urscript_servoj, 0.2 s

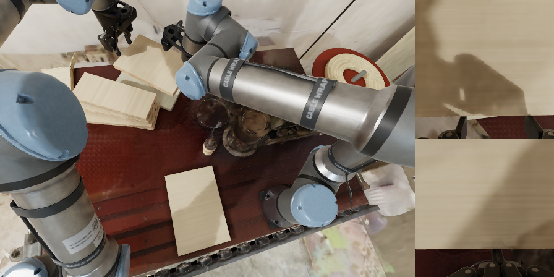R joints -51 -103 -104 -56 91 -11, 527 -104 149, 8 10 -99, 76 -65 0, 0. L joints -98 -129 -63 -81 84 122, 703 105 142, -8 -10 -99, -76 65 0, 67. Camera 83 -1 748, 30 -19 -93, -24 -96 12
servoj([-0.8920, -1.7917, -1.8182, -0.9842, 1.5965, -0.1949]) # right
rq_move(254) # right
servoj([-1.7070, -2.2494, -1.1065, -1.4209, 1.4670, 2.1327]) # left
rq_move(61) # left

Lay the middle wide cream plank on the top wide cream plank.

servoj([-0.8551, -1.7350, -1.8562, -0.9893, 1.5860, -0.1256]) # right
servoj([-1.7200, -2.2104, -1.1456, -1.4334, 1.4630, 2.1638]) # left
rq_move(62) # left
